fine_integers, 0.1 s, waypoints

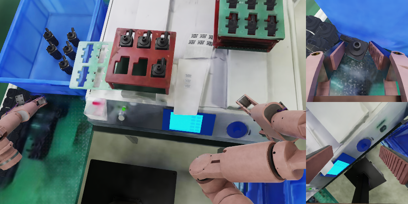R 390 -454 255, 29 -1 -96, -67 -72 -19, 81. L 425 334 74, 59 26 -77, 41 -91 0, 47. Camera 202 -239 875, 31 11 -94, 14 -99 -7
38977,-45380,25520,-27897,11380,-4206,8140,42543,33362,7384,-27641,-5875,-10081,4721

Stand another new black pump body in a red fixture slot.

39064,-45409,25606,-27892,11361,-4251,8140,42396,33248,8064,-27641,-5859,-10125,312
